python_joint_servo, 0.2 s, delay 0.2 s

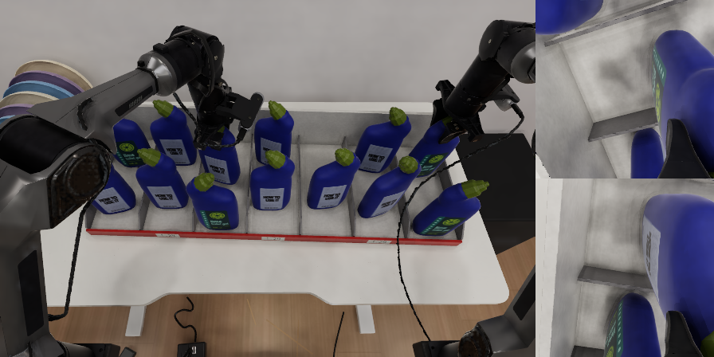R joints -10 122 -100 1 71 69, 431 -378 195, 0 1 -100, -99 -17 -1, 34. L joints -27 126 -108 2 73 80, 414 97 195, 4 -1 -100, -95 32 -4, 34. Camera 1 4 725, 51 -1 -86, -1 -100 1
right.servo_j([-0.181, 2.126, -1.753, 0.020, 1.233, 1.199])
right.gripper.move(0.034)
left.servo_j([-0.477, 2.194, -1.888, 0.028, 1.271, 1.395])
left.gripper.move(0.034)

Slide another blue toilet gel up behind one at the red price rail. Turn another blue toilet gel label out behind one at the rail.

right.servo_j([-0.181, 2.106, -1.770, 0.016, 1.242, 1.202])
right.gripper.move(0.000)
left.servo_j([-0.480, 2.186, -1.917, 0.024, 1.277, 1.394])
left.gripper.move(0.000)
